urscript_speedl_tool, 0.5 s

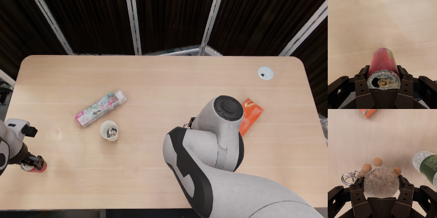R 115 761 170, -11 99 -2, 13 -1 -99, 57. L -459 782 93, -3 98 -21, 99 0 -16, 48. Camera 890, 1 93 37, 100 -2 0

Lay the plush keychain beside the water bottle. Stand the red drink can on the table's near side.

speedl(in_tool([0.219, 0.179, 0.016, -0.02, -0.08, -0.31]), a=5) # right
rq_move(149) # right
speedl(in_tool([0.000, 0.001, -0.001, 0.00, 0.00, 0.00]), a=5) # left
rq_move(111) # left
